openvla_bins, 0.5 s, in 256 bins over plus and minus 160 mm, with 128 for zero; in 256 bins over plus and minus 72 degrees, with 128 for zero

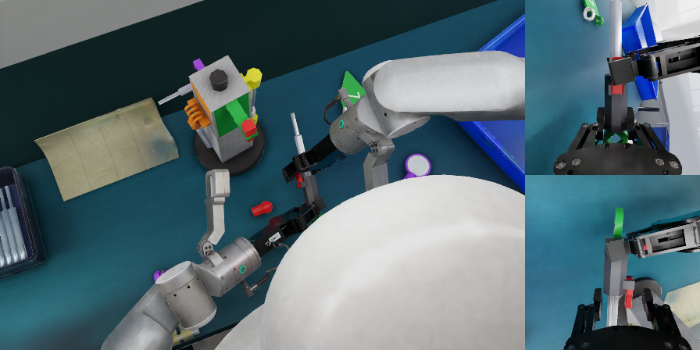R 68 -7 973, -40 36 85, -83 24 -49, 47. L 81 52 982, 75 -49 45, 45 -12 -88, 24. Camera 1034, 0 -27 -96

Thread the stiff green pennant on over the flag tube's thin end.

160 95 122 131 135 132 176 128 128 128 128 128 128 0
